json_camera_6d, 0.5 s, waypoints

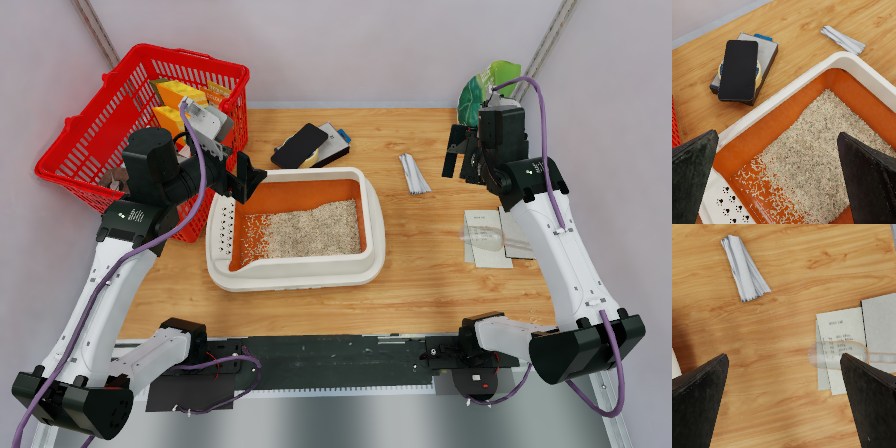R 278 -117 829, 11 -36 93, 99 15 -6, 88. L -171 -117 758, 58 -53 61, 80 53 -30, 88. Camera 934, 2 -49 -87
{"right": {"position": [0.278, -0.117, 0.829], "rotation": [0.114, -0.922, -0.369, 0.987, 0.146, -0.061], "gripper": 0.088}, "left": {"position": [-0.171, -0.117, 0.758], "rotation": [0.162, -0.665, -0.729, 0.795, 0.526, -0.302], "gripper": 0.088}}

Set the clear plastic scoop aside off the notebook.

{"right": {"position": [0.317, -0.074, 0.878], "rotation": [0.635, -0.721, -0.276, 0.673, 0.692, -0.259], "gripper": 0.088}, "left": {"position": [-0.171, -0.117, 0.758], "rotation": [0.162, -0.664, -0.730, 0.795, 0.526, -0.302], "gripper": 0.088}}
